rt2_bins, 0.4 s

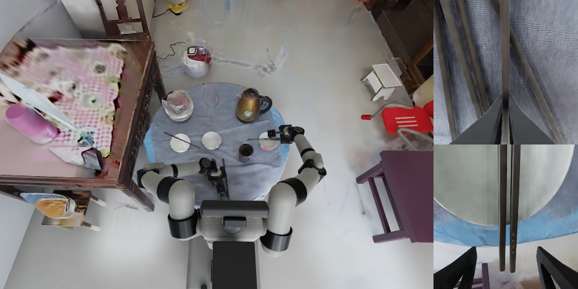R 555 -350 85, 21 -2 -98, 98 4 21, 59. L 317 48 19, 1 0 -100, -25 97 0, 6. Camera -140 48 1279, 48 0 -88, 1 -100 0

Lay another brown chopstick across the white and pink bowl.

0 126 135 144 126 128 135 3 127 126 135 128 128 128 255
